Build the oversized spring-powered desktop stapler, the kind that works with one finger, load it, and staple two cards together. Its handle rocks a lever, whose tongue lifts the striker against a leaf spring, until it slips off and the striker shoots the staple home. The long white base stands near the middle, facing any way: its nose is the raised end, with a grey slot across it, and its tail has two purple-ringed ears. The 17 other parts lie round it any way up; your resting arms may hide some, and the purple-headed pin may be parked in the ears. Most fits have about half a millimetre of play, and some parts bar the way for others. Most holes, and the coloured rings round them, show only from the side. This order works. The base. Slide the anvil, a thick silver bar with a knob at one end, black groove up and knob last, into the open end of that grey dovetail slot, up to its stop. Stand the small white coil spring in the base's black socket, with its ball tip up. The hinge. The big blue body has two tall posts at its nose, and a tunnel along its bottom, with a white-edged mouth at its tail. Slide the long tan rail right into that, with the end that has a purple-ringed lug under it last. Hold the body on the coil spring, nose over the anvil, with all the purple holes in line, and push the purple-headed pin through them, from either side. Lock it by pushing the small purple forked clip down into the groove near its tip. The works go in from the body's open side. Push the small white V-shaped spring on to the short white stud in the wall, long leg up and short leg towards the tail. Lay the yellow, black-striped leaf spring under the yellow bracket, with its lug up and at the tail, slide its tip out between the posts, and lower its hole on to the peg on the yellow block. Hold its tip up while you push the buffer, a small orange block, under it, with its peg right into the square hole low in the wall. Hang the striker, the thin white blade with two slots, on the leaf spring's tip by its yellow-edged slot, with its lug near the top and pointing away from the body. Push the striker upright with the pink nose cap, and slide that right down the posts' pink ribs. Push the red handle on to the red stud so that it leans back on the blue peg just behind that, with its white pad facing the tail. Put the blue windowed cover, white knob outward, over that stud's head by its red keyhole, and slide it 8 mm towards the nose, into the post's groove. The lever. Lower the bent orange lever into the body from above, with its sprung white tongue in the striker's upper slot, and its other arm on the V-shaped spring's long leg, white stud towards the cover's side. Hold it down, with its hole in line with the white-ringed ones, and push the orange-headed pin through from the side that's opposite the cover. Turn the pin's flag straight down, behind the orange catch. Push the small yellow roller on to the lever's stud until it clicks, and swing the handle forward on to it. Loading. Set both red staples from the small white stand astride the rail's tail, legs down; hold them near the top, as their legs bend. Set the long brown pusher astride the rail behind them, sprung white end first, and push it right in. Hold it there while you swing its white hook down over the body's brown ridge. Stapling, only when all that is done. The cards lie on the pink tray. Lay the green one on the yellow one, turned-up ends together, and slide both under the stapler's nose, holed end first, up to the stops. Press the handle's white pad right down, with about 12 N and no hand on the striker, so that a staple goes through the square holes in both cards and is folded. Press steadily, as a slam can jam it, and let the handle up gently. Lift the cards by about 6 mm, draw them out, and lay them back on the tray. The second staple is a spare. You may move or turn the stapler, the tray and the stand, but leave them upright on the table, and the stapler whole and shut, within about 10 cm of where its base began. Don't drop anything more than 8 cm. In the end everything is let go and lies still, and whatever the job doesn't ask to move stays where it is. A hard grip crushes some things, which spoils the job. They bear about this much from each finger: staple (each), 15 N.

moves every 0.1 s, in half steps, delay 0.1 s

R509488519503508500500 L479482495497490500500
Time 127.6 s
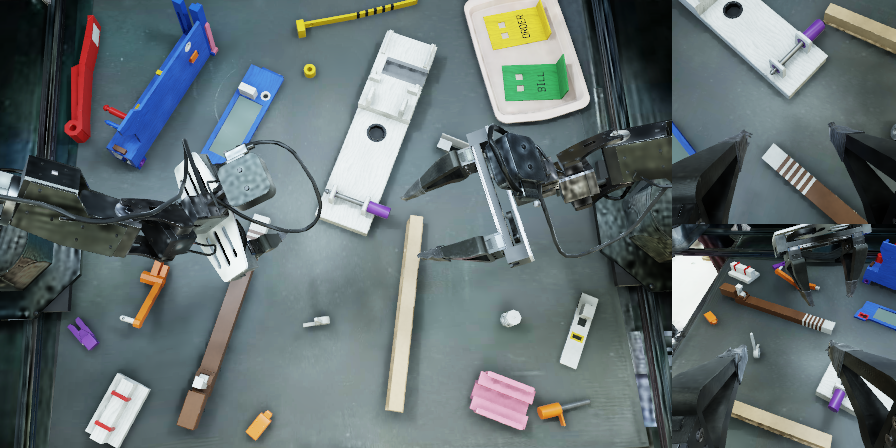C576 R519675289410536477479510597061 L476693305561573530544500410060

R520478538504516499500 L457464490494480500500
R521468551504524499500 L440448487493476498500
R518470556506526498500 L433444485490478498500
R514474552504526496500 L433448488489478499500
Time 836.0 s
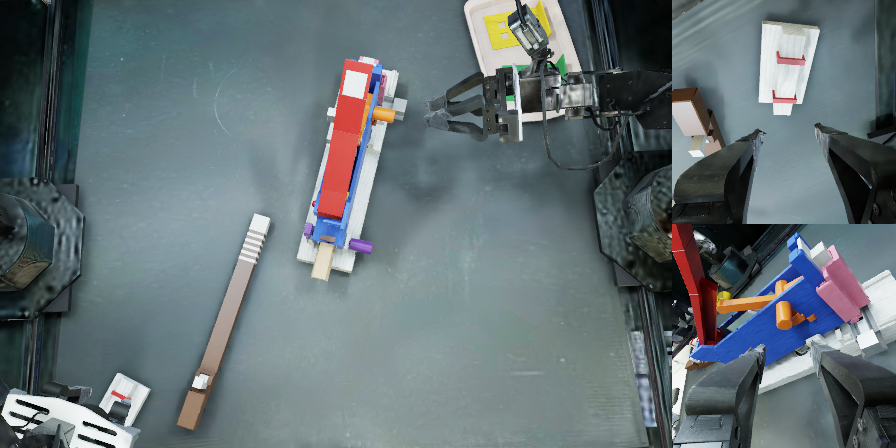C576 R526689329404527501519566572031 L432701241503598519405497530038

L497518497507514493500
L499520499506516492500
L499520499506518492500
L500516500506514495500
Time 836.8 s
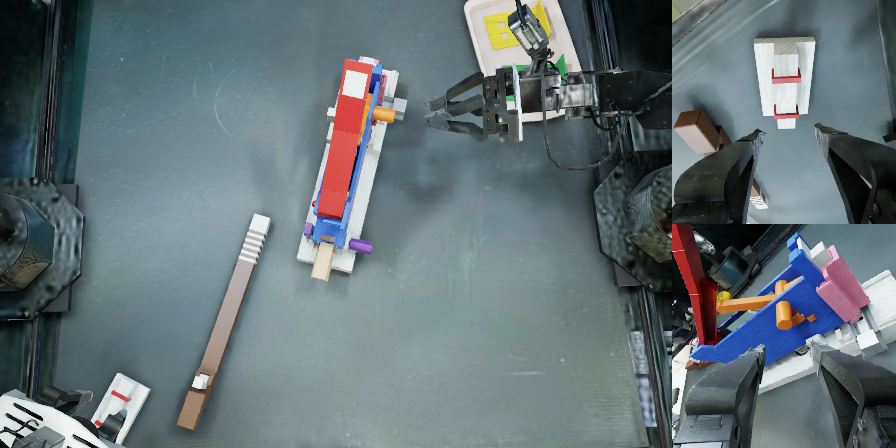C576 R526689329404527501519566572031 L431704239510597521409500541038

L501504504
L501504501
hold
hold
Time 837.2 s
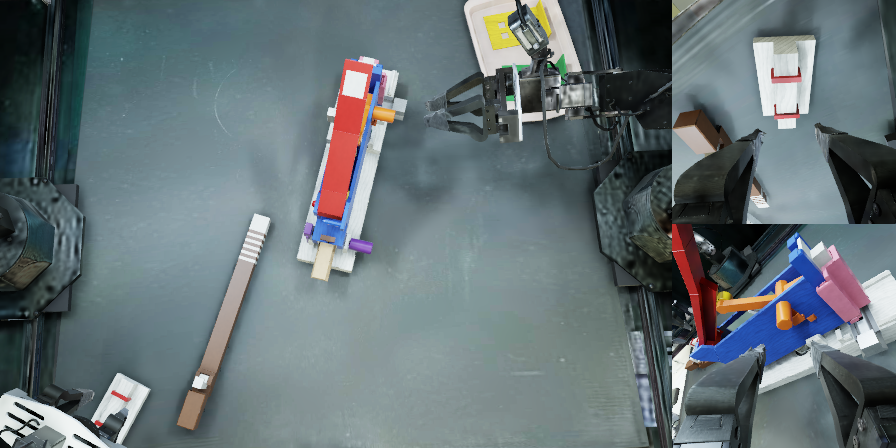C576 R526689329404527501519566572031 L431704239510597522409500542038

hold
hold
L503512503
L505522506
L505526509
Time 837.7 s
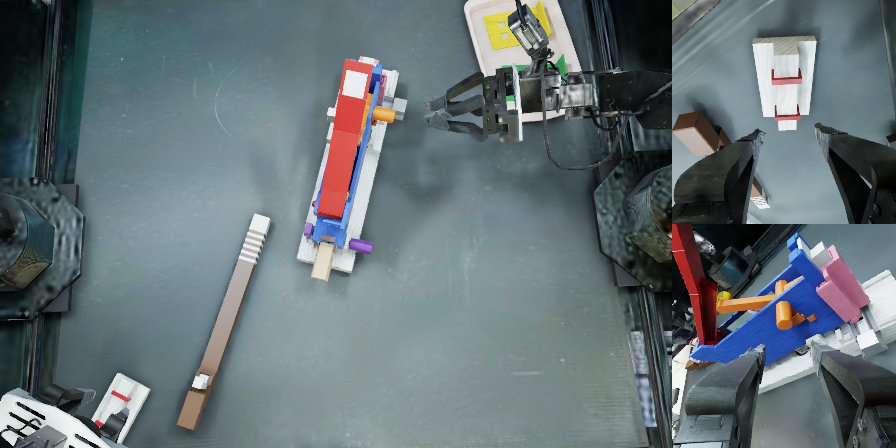C576 R526689329404527501519566572031 L431706239511597522410500543038

L505524509
L507516507
L508514506
L507514507
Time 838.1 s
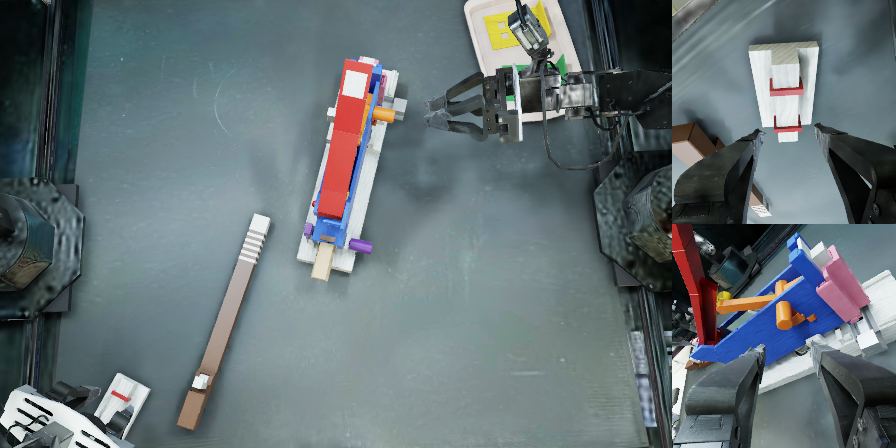C576 R526689329404527501519566572031 L431709240511597522410500544038

L507516507
L507516507
L507512507
L504506507
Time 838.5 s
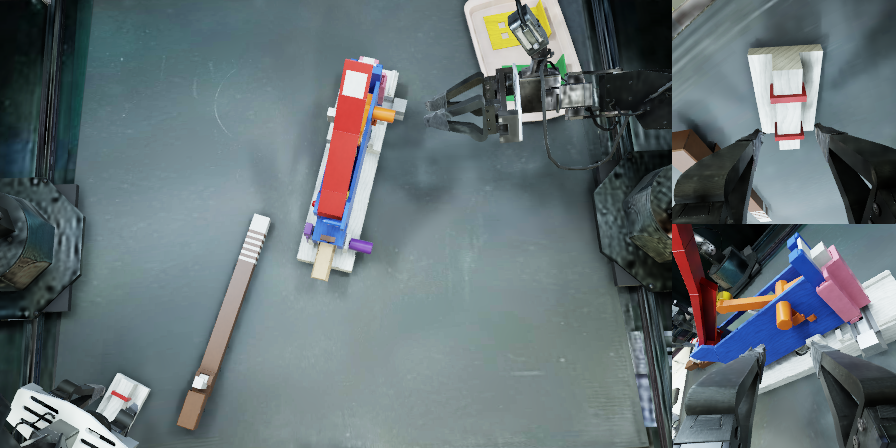C576 R526689329404527501519566572031 L432712240511597522410500544038

L502502506
L504500504
L504500504
L504500504
L503500503
hold
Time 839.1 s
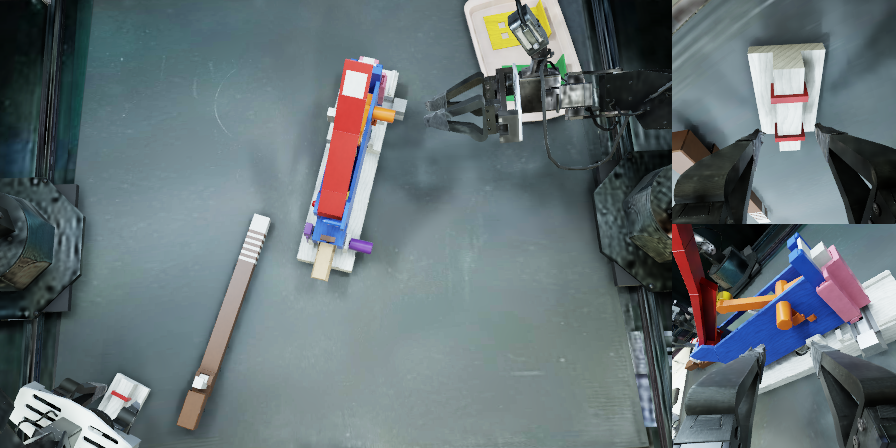C576 R526689329404527501519566572031 L432712241511597522410500543038

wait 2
L500500500500498500495
L500500500500498500495
L500500500500500500495
L500500500500500500495
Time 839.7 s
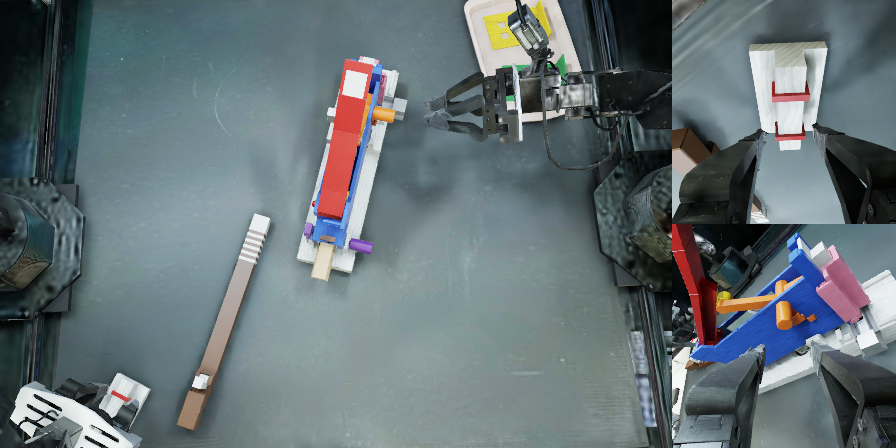C576 R526689329404527501519566572031 L432712241511597522409500542033

L500500500500500500495
L500500500500500500495
L500500500500500500495
L500500500500500500495
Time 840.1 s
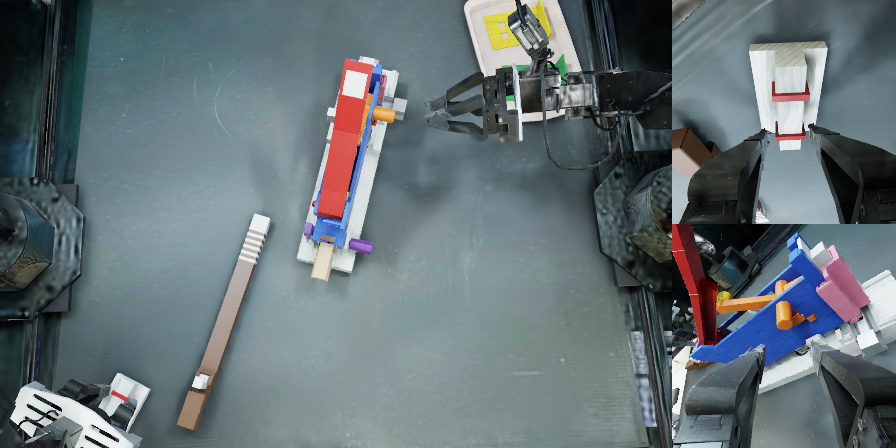C576 R526689329404527501519566572031 L432712241511597522409500542025

L500500500500500500495
L501500499500500500495
L500500500500500500495
hold
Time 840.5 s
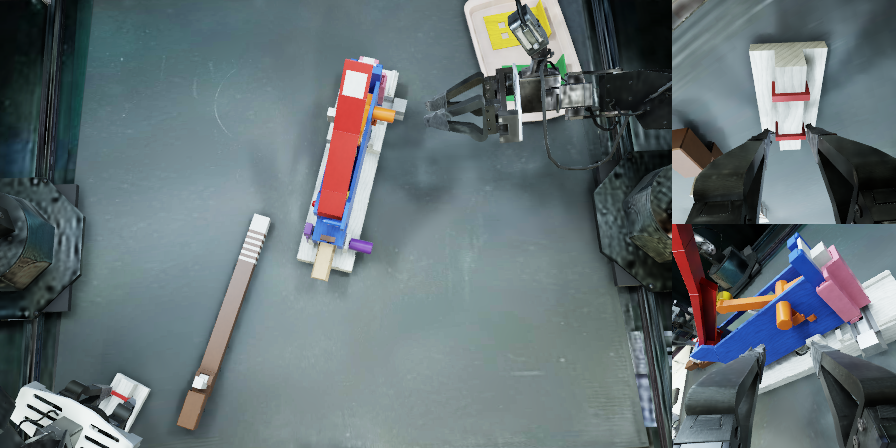C576 R526689329404527501519566572031 L432712241511597522409500542023

L500500500500500500508
hold
hold
hold
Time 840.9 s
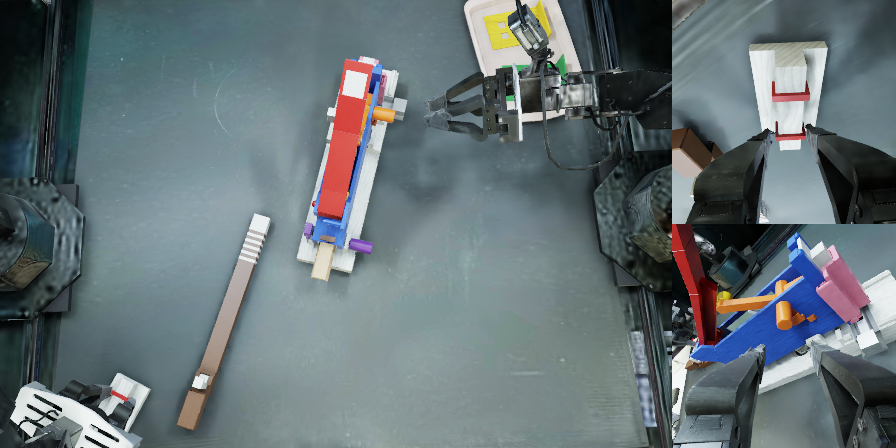C576 R526689329404527501519566572031 L432712241511597522409500542023

L499478501
L500454500
L510418502497498500500
L521394503495496497500
L543406512495496497500
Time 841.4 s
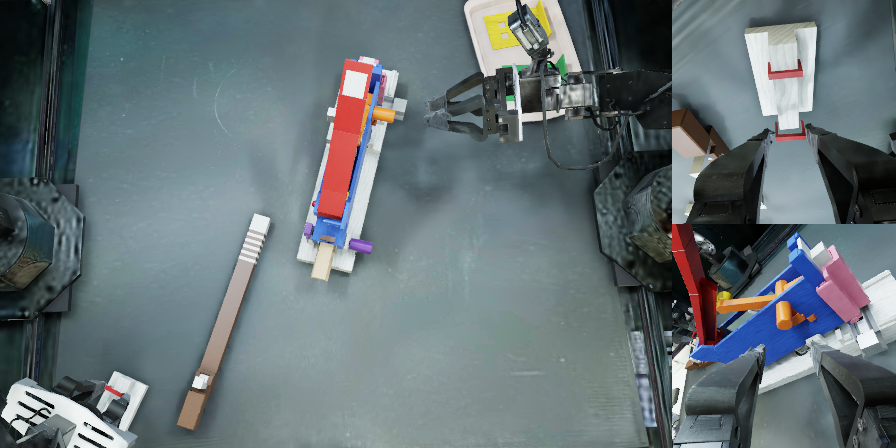C576 R526689329404527501519566572031 L433703243510597524409499541023

L557428522495496497500
L566444529497494497500
L547460517496496496500
L551466519496496496500
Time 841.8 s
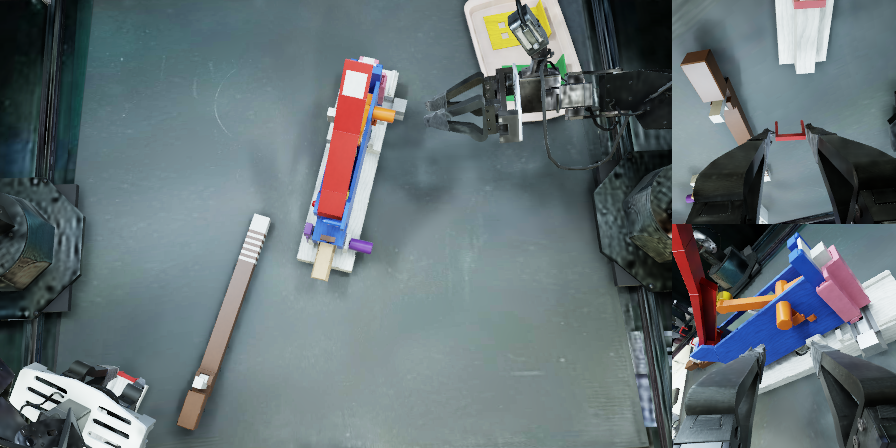C576 R526689329404527501519566572031 L442695249508597525407498538023

L560466522
L575462533496494496500
L554472522497496497500
L554476522499496496500
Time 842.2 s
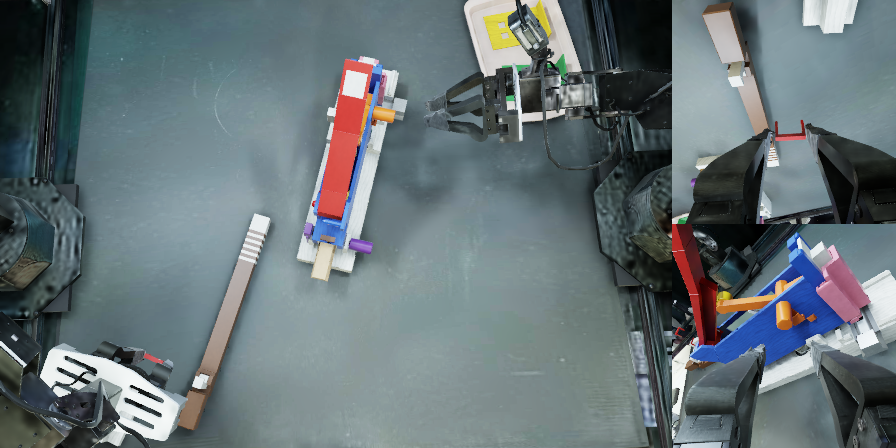C576 R526689329404527501519566572031 L451691255508597524406499535023

L562480525
L576478534500496497500
L555482526
L555482523500496497500
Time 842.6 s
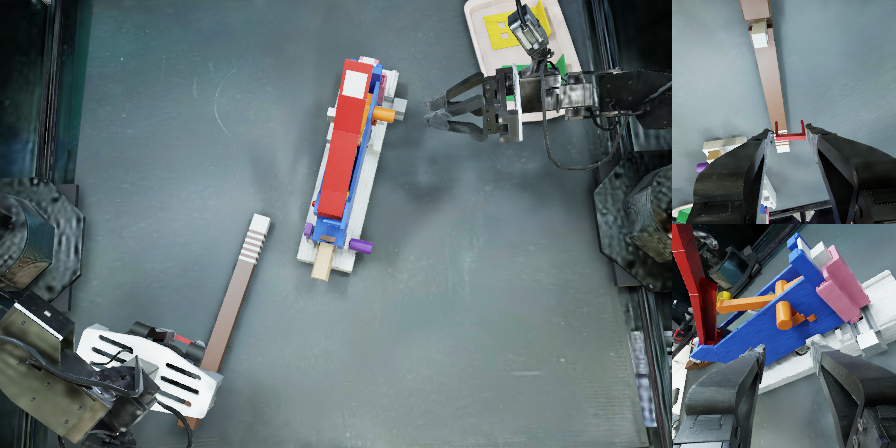C576 R526689329404527501519566572031 L461689260508597525406499533023

L564482526
L574482535500496497500
L557484527500494497500
L557484525
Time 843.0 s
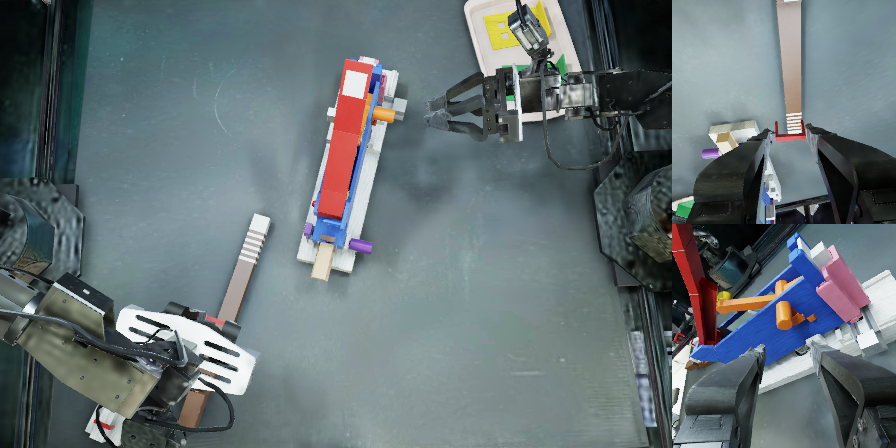C576 R526689329404527501519566572031 L470688266507596526405499531023

L564484526500498497500
L577486538
L555486529
L555488529500496497500
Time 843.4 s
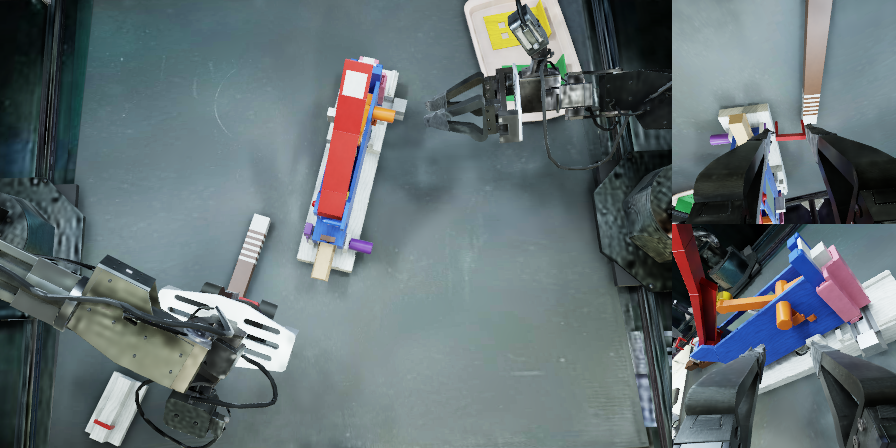C576 R526689329404527501519566572031 L480688272506596527404498529023

L563490529500496497500
L576492540502494496500
L555490531502496496500
L552496531502496496500
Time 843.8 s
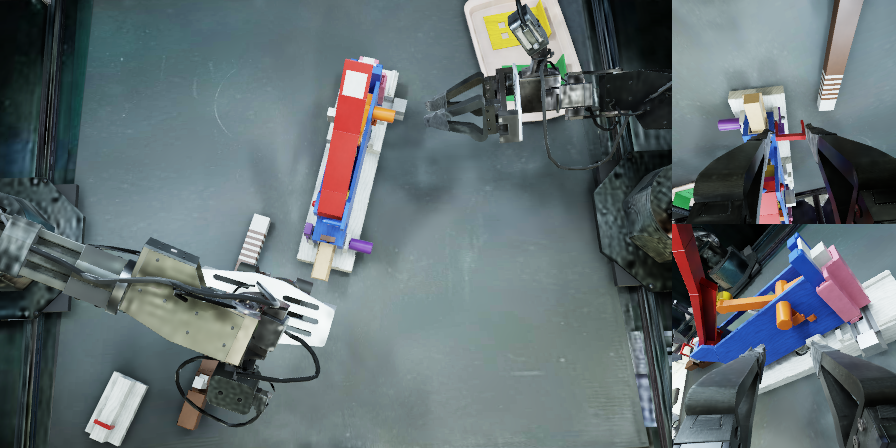C576 R526689329404527501519566572031 L489689278505596528403497526023

L554504530
L559506536500496497500
L548502530
L534506523
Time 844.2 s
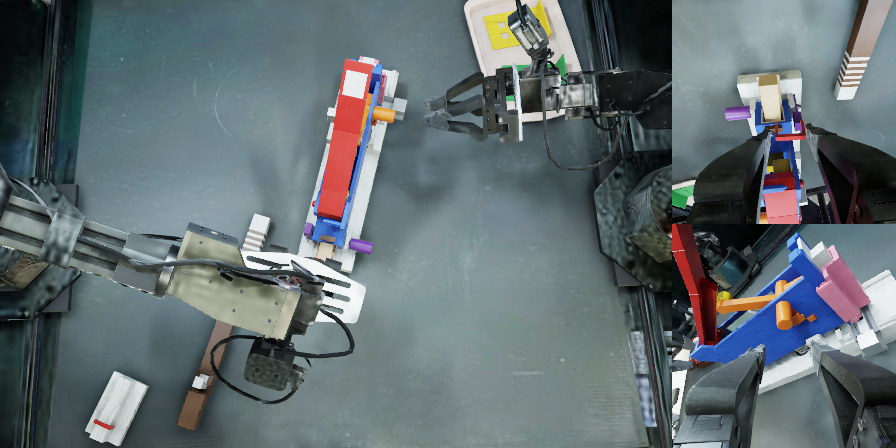C576 R526689329404527501519566572031 L497692284503596529403496523023

L523510514500500494500
L519510512
L515506511
L509508510
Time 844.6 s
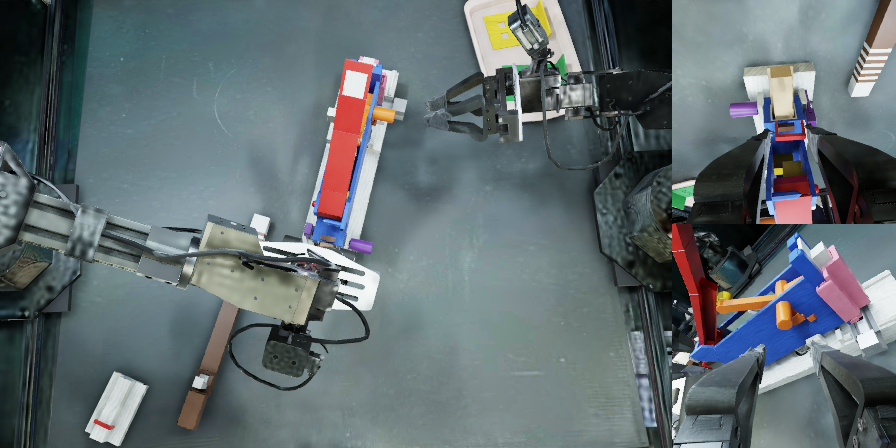C576 R526689329404527501519566572031 L499695287504596529403497523023

L507508507
L504510507
L504508507
L504508507
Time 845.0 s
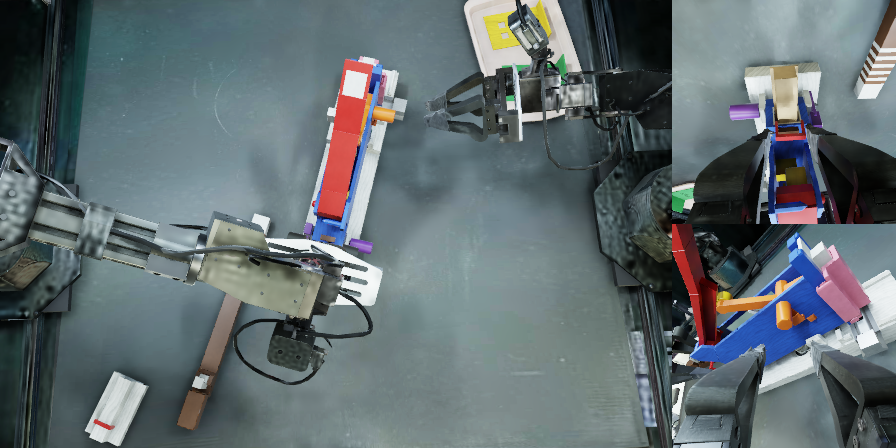C576 R526689329404527501519566572031 L500698288504596529403497523023

L502506506
hold
L503496500
L503492500
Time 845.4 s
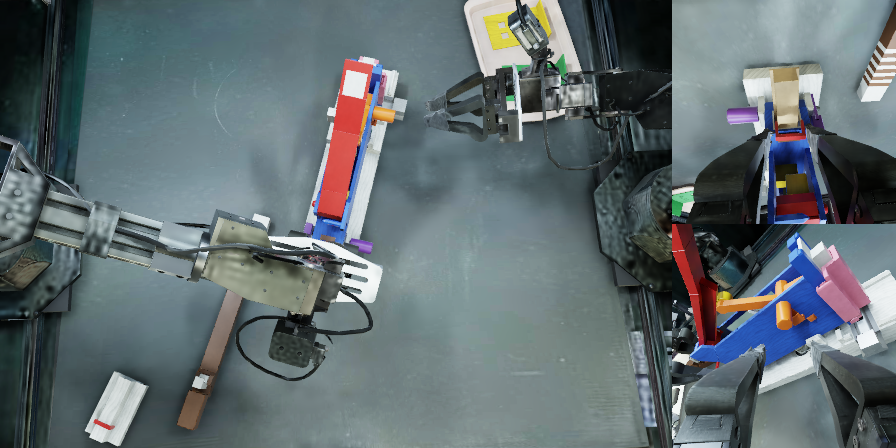C576 R526689329404527501519566572031 L500699289504596529403497523023

L501492499
L501492501
L500494500
L501492499
L501492499
L501492499
L503492500
L503492500
L503494500
L503494500
L500494500
L503492500
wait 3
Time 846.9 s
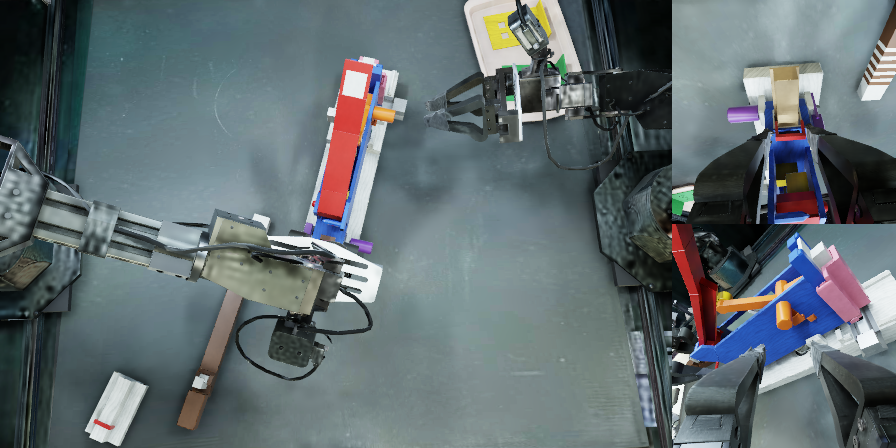C576 R526689329404527501519566572031 L500699289505596529403498524023

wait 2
L501504499503498500500
L503508497506498498500
L503508497
L500510494
L499512490
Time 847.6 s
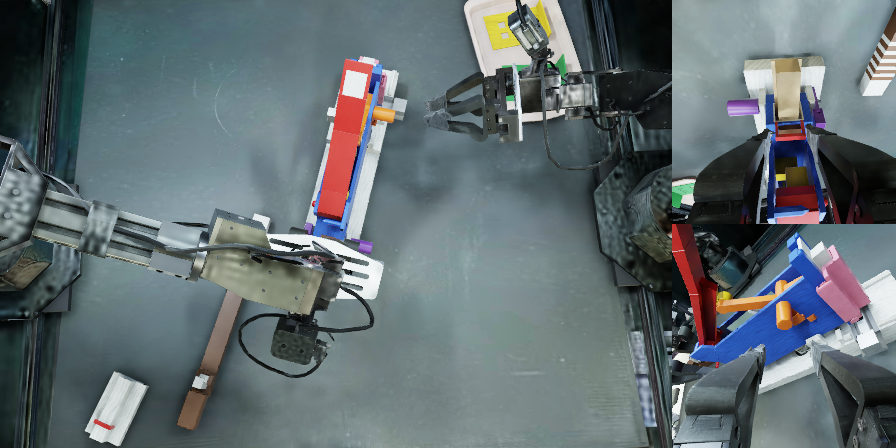C576 R526689329404527501519566572031 L501698291506595532403499522023

L499512490
L496512490
L496512490
L498510491
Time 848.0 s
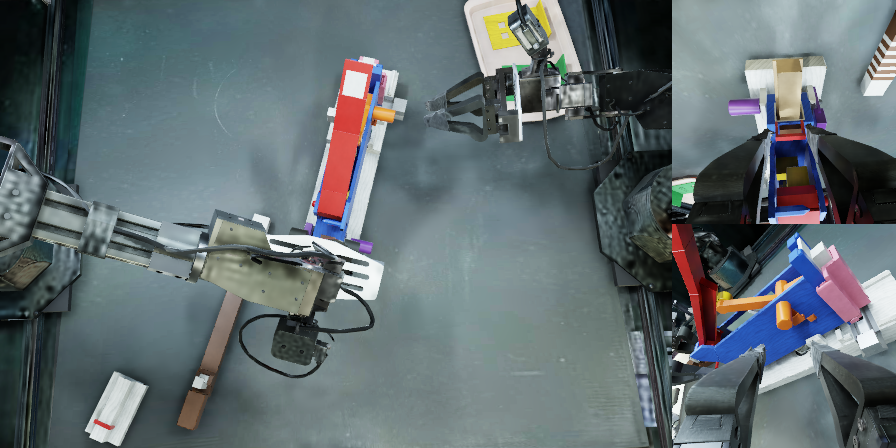C576 R526689329404527501519566572031 L501698290506595532403499522023

L497510497
L499510499
L497510500
L499506501
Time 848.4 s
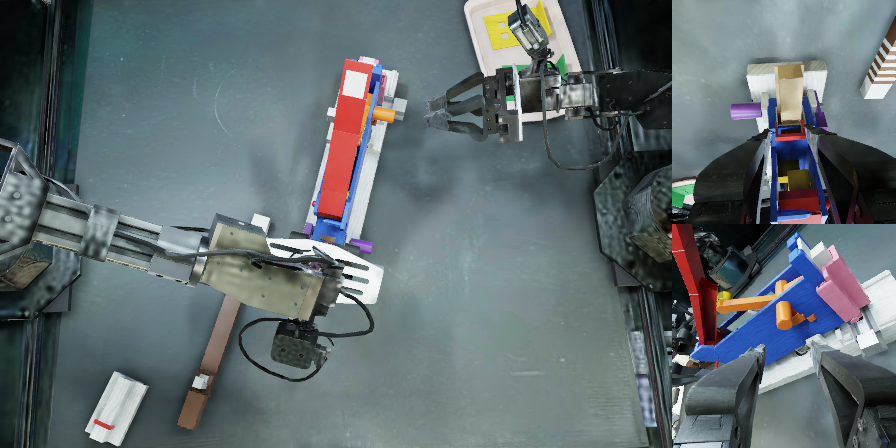C576 R526689329404527501519566572031 L501699289506595532403499522023

L499506501
L497504500
hold
hold
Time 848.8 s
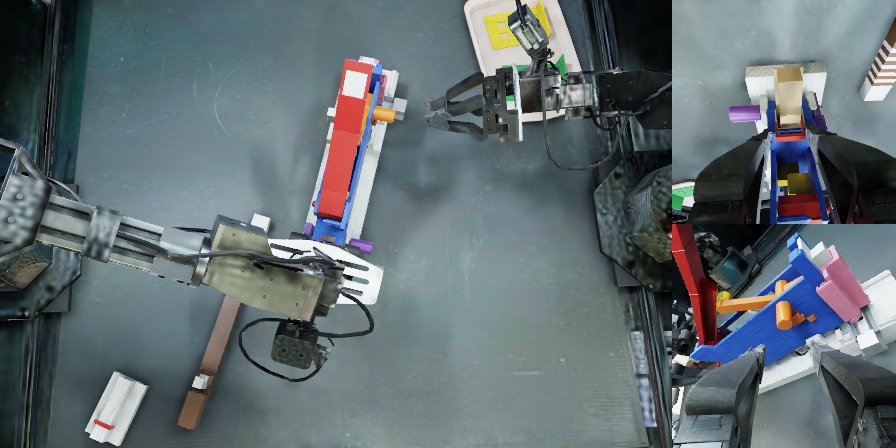C576 R526689329404527501519566572031 L501700289506595532403498522023

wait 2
L501500501
L501502501499498499500
L500506503
L501508504
L500508503
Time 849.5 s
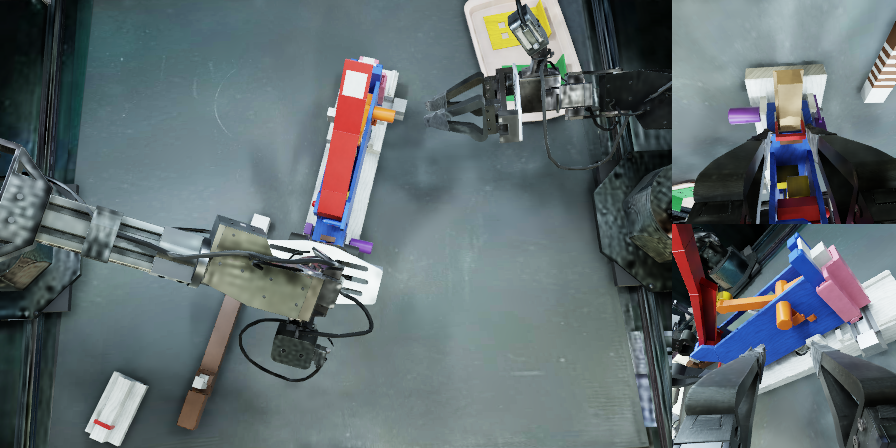C576 R526689329404527501519566572031 L501701289506595531402499522023

L501508501
L498506504
L500506503
L500504503
L498504504
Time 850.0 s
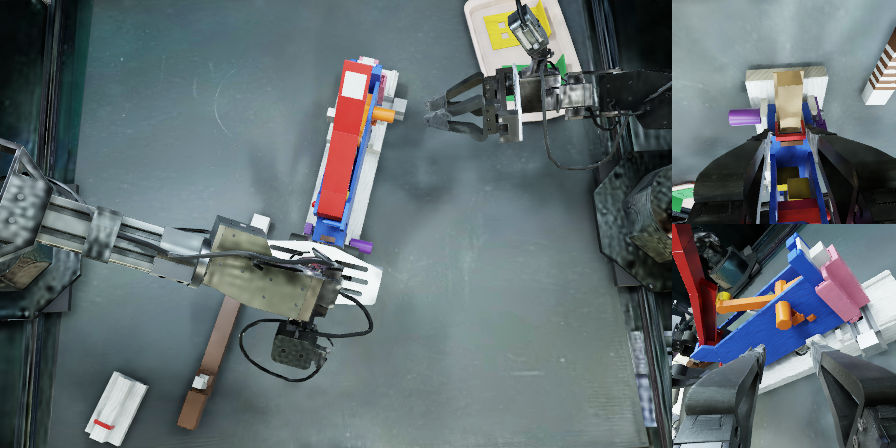C576 R526689329404527501519566572031 L501701289506595531402499522023

L500504503
L500504503
L501504504
hold
hold
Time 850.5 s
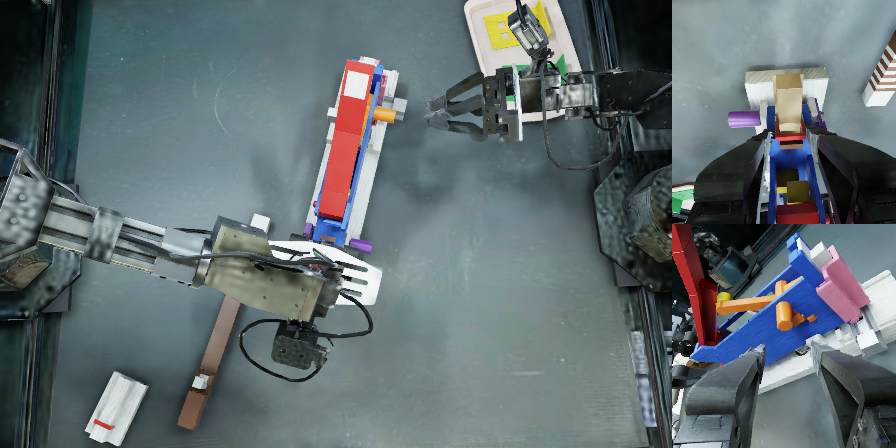C576 R526689329404527501519566572031 L501702289506595531403499522023

hold
hold
L500502503
L501506501
L500510500499502501500
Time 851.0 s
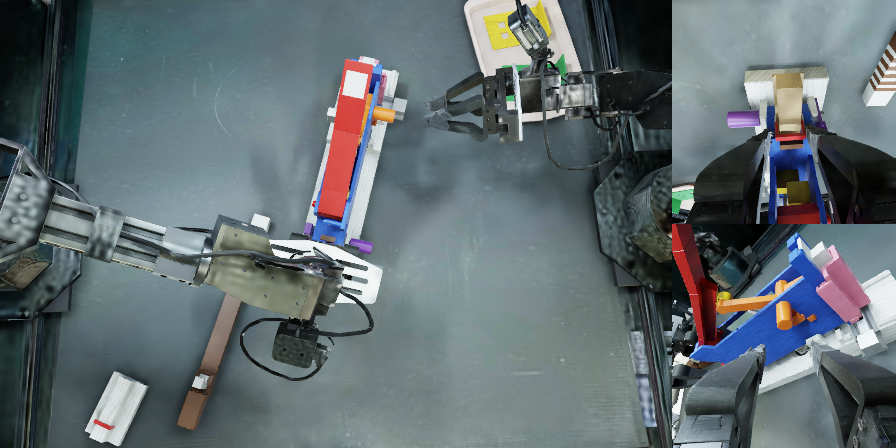C576 R526689329404527501519566572031 L501702290506595531402499522023

L500512500
L500514500
L501514499
L501512499
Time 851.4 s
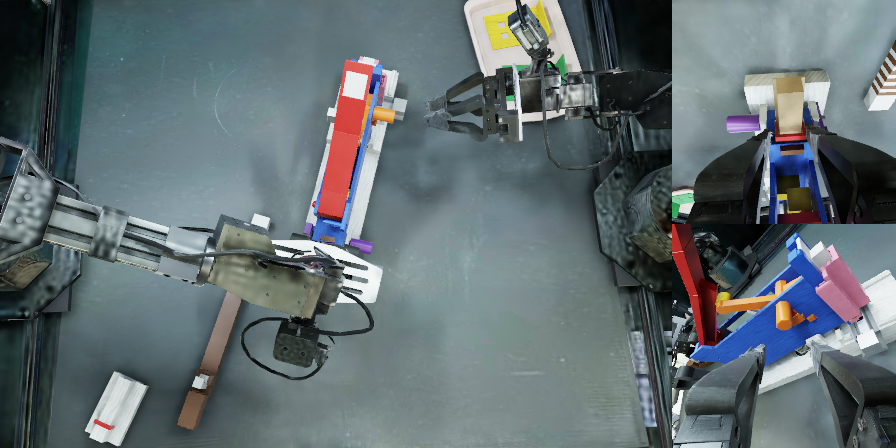C576 R526689329404527501519566572031 L501704290506595531402499522023

L500506500
hold
hold
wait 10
L500500500500500500515
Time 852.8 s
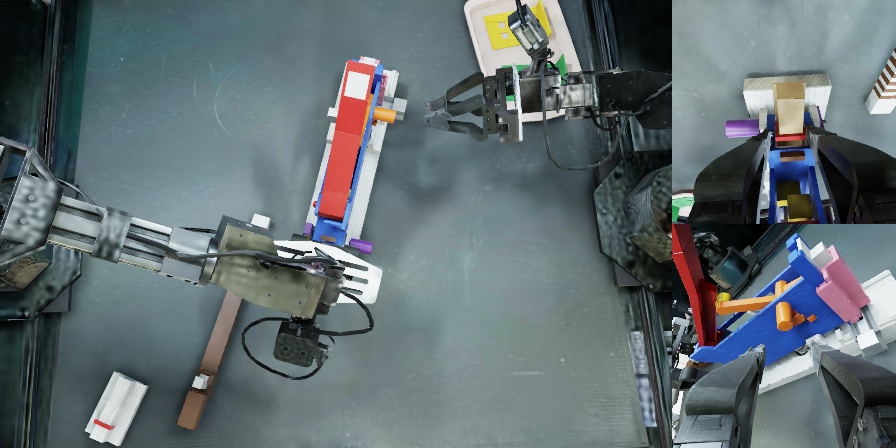C576 R526689329404527501519567572031 L501705290505595531402499522023

L500500500499500499515
L499500499500500500510
hold
L498478491
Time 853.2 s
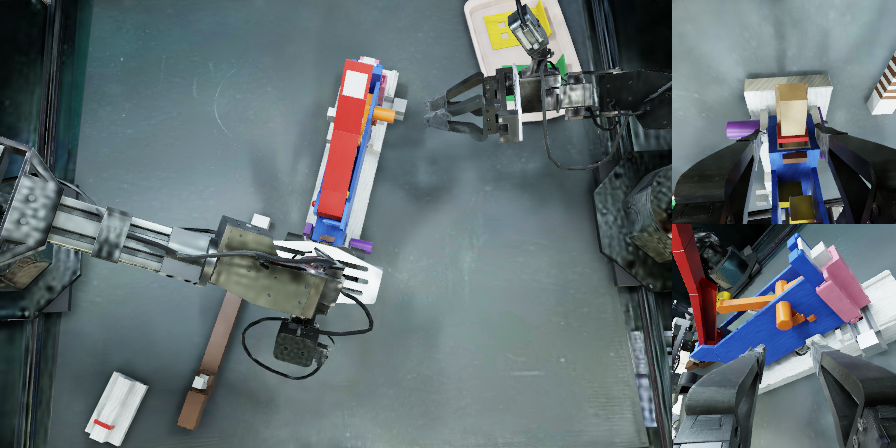C576 R526689329404527501519567572031 L501705290506595531403499522038

L497458484
L498440477
L503426470498502494500
L491418457492506491500
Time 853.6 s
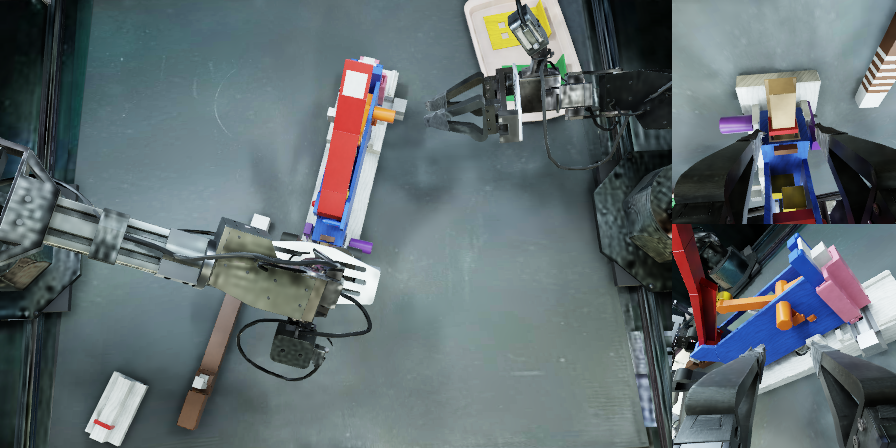C576 R526689329404527501519567572031 L499700289502595532402495522038

L478416448489508491500
L460434440488508492500
L443456439488508495500
L433474439486508496500
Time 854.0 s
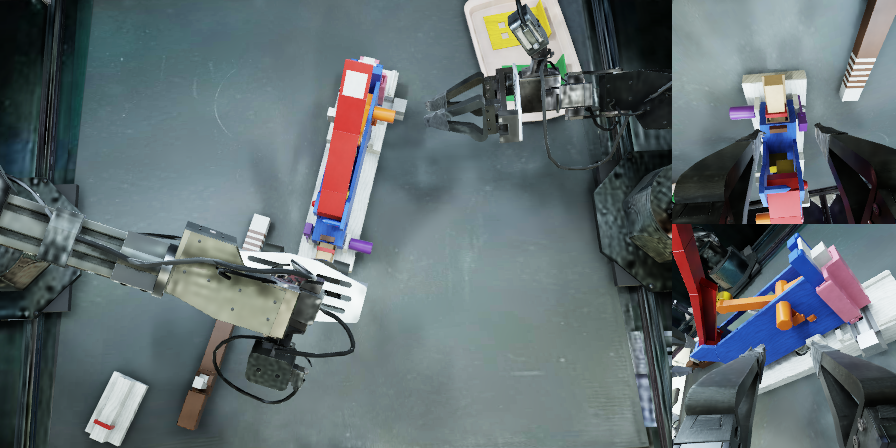C576 R526689329404527501519567572031 L493690280506596527404499526038

L457480458489504497500
L456486459492504497500
L446492457490504498500
L435492445489506497500
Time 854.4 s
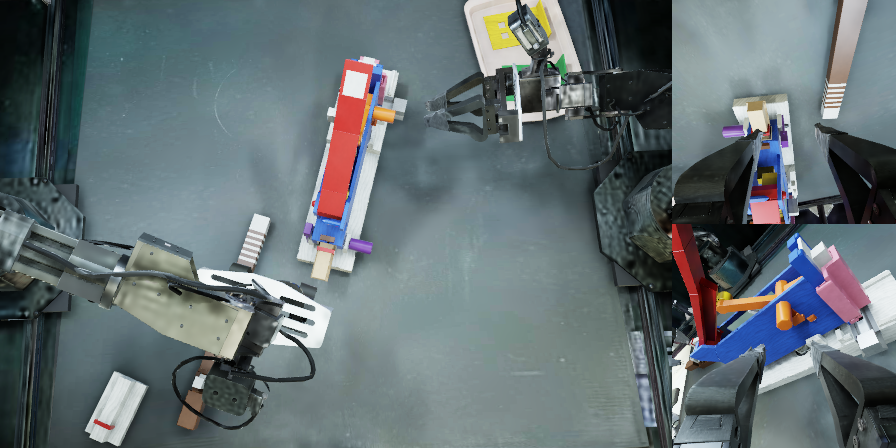C576 R526689329404527501519567572031 L484689273507597522404500529038

L454494458490504498500
L454496458490504498500
L444500459492502500500
L432500448490504498500
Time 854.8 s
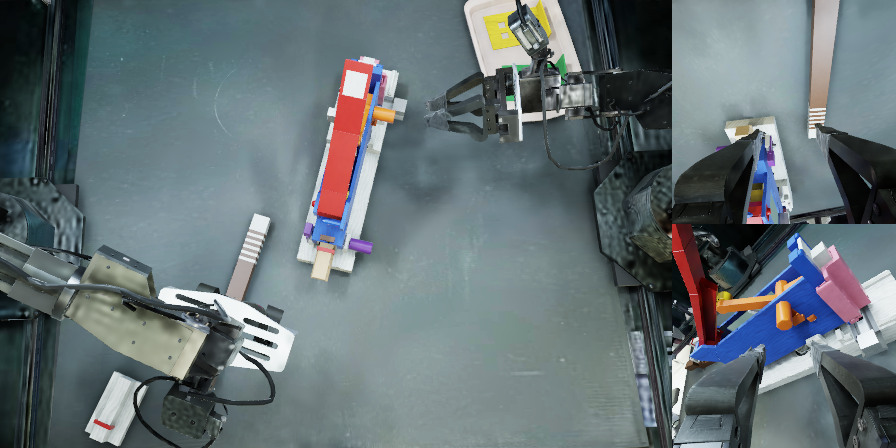C576 R526689329404527501519567572031 L475689267508598517405502531038

L451500458492506500500
L451502458492506500500
L446506460490502501500
L432506448490504501500
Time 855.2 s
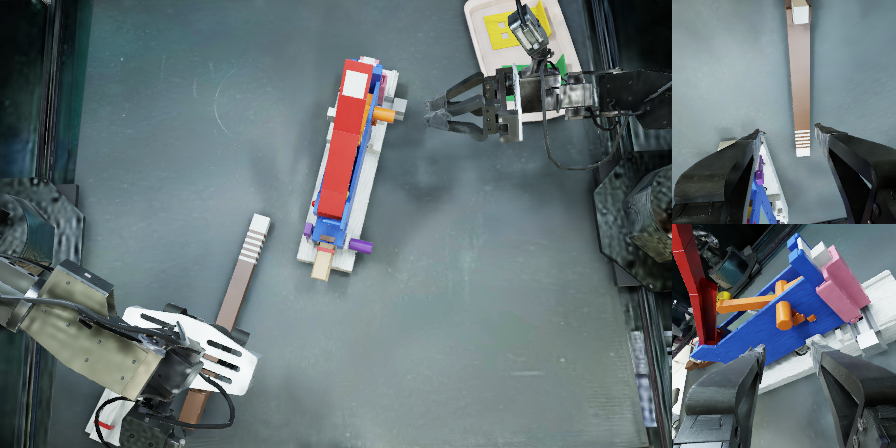C576 R526689329404527501519567572031 L466690260508599513406503534038

L453504459493504501500
L451506460493504501500
L444510459491502502500
L431512449491504502500
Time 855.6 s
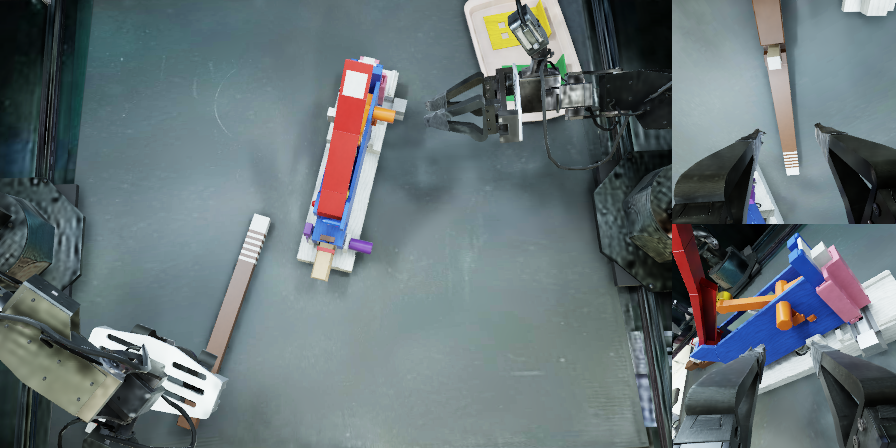C576 R526689329404527501519567572031 L457692253507599509407503536038

L451508460494502502500
L453510462491502502500
L446514460491502502500
L432516451491504505500
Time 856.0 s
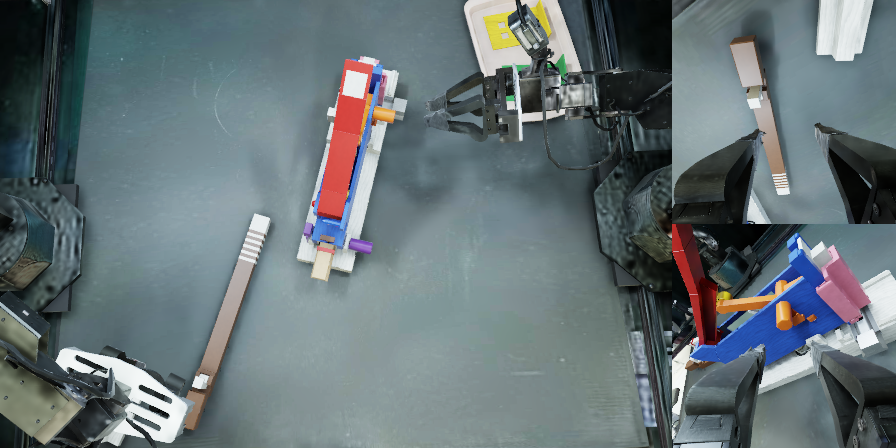C576 R526689329404527501519567572031 L448694246506600506407503538038

L448512463494504502500
L450512465493502504500
L450518465493500504500
L446520460494502505500
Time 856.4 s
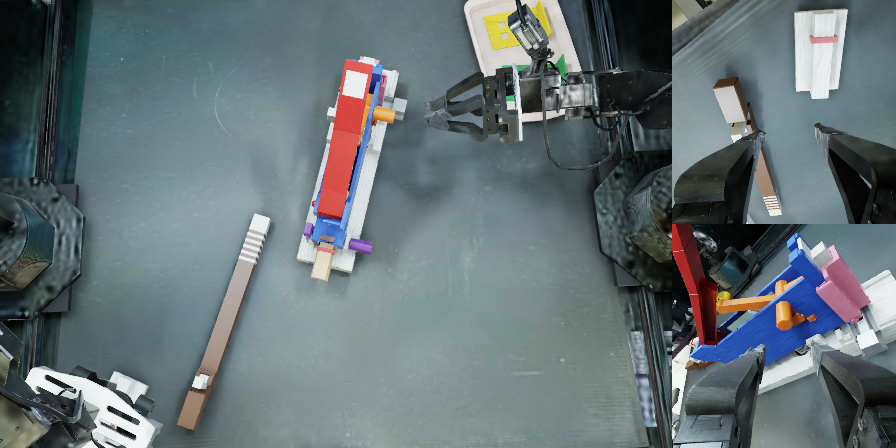C576 R526689329404527501519567572031 L439697240504600502408503539038

L450518465494502505500
L469512477
L474516483497500503500
L478518485498500504500
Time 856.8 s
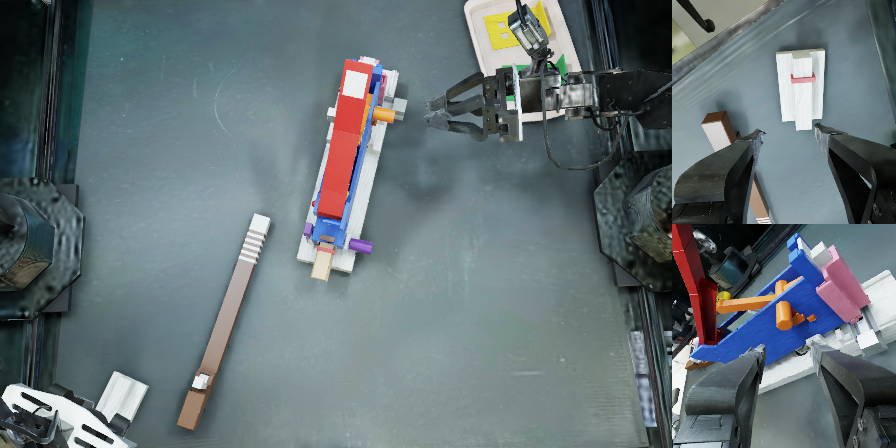C576 R526689329404527501519567572031 L433699236503600500409503541038

L477520483
L480520486498500504500
L482520489
L484520491500500506500
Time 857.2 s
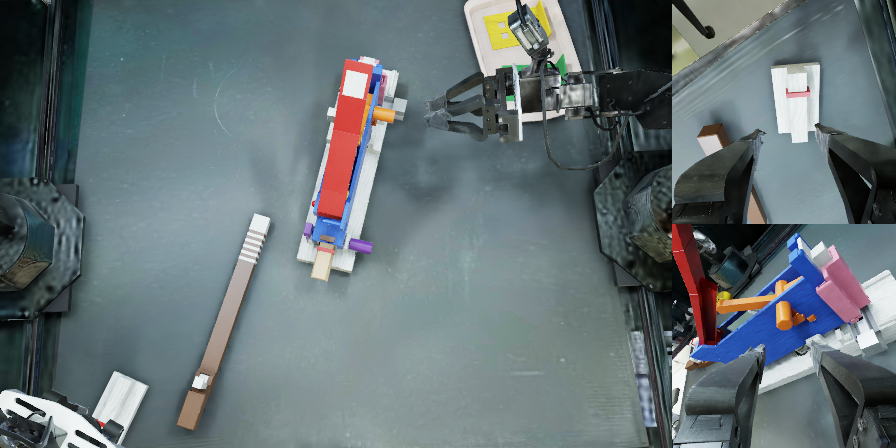C576 R526689329404527501519567572031 L430700233502600498409503541038

L484518491
L482518489
L485516492
L489512494
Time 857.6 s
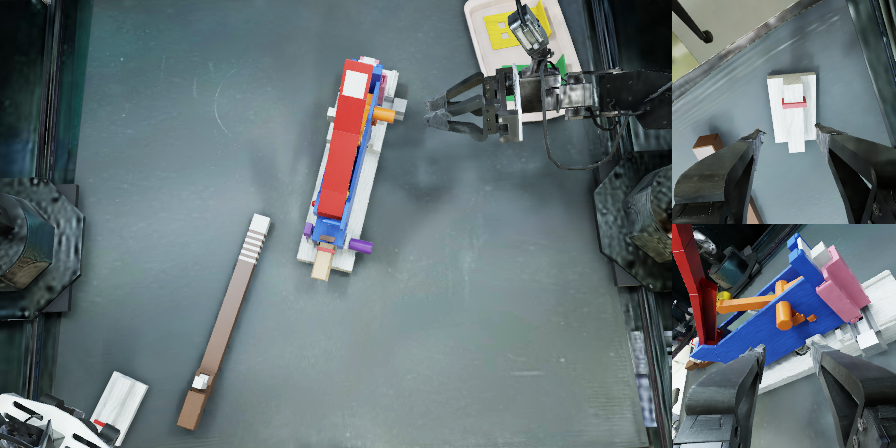C576 R526689329404527501519567572031 L429702232501600498409502542038

L493510498
L493508498
L493508498
L494508500
L496506498
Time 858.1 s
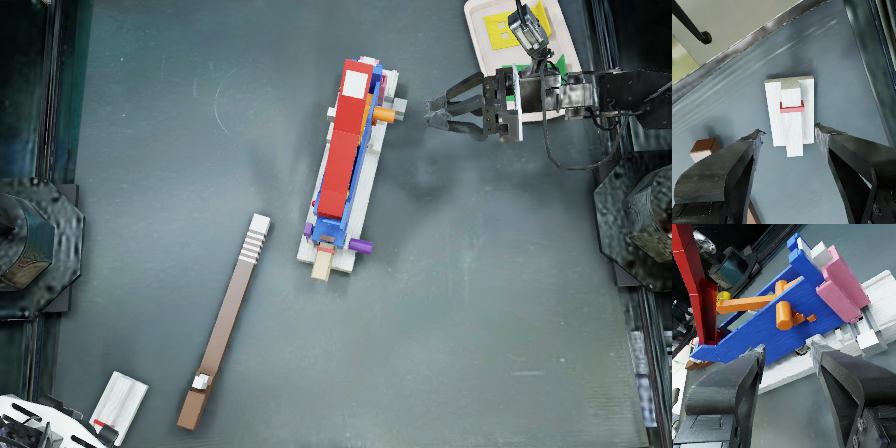C576 R526689329404527501519567572031 L428703232500600498409501542038

L497504500
hold
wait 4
L499510501497496500500
L498522504499492501500
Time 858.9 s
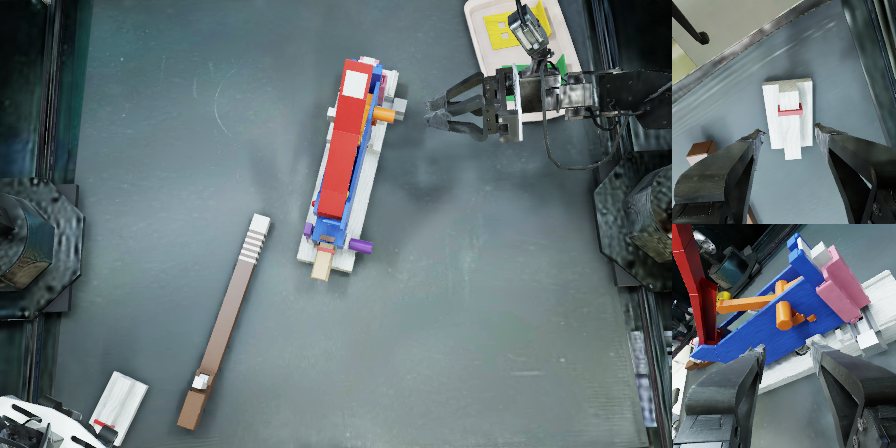C576 R526689329404527501519567572031 L428704232500600498409501541038

L499528501499494501500
L500526500
L500522500
L501518501
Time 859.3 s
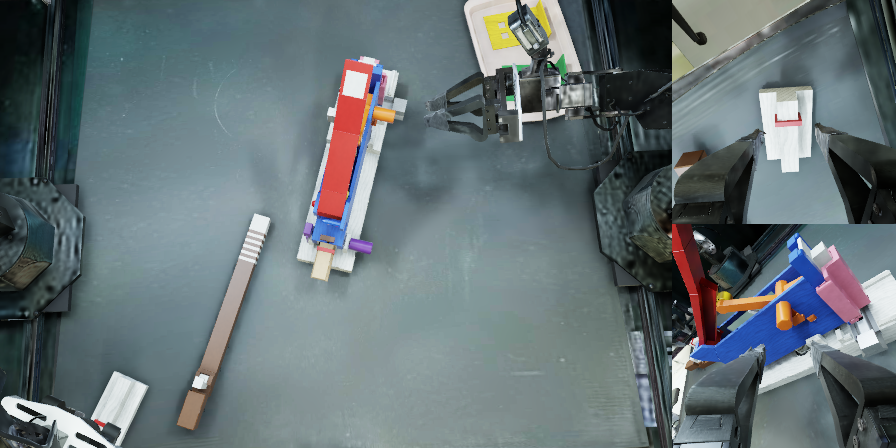C576 R526689329404527501519567572031 L427708232499600497408500539038

L501514501
L501514501
L503514500
L501516501
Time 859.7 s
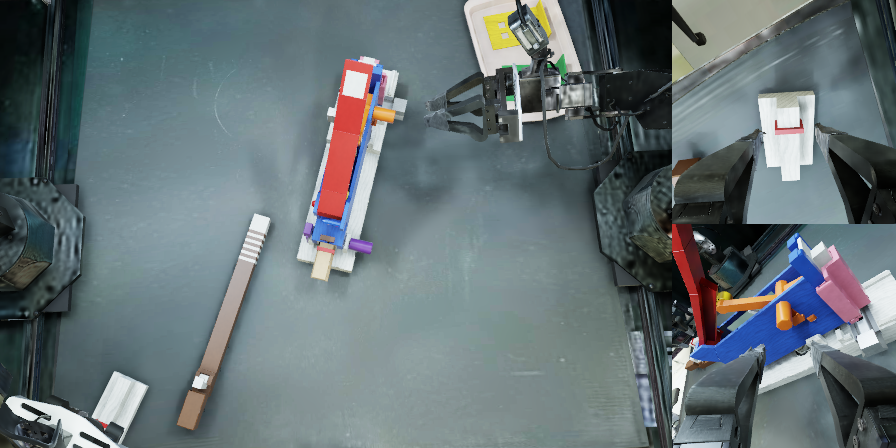C576 R526689329404527501519567572031 L427711232499600497408500539038

L501510501
L501504501
hold
hold
